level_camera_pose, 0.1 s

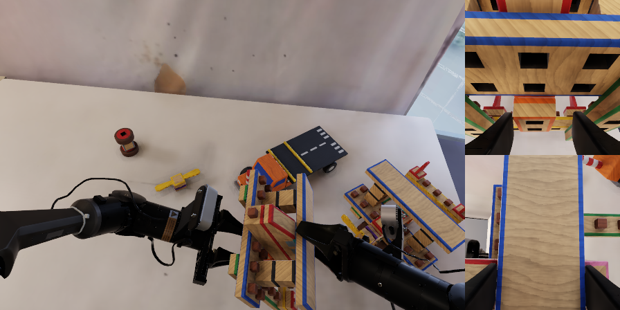R 131 495 205, -71 36 60, 42 91 -6, 63. L 23 552 214, 93 33 -14, -14 -2 -99, 47. Camera 733, 0 79 61, 100 0 0
R533624301429536560542591494063 L506638303593533486486498401047

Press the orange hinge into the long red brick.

R533624301429537560542591494023 L507638305593533487486501401046
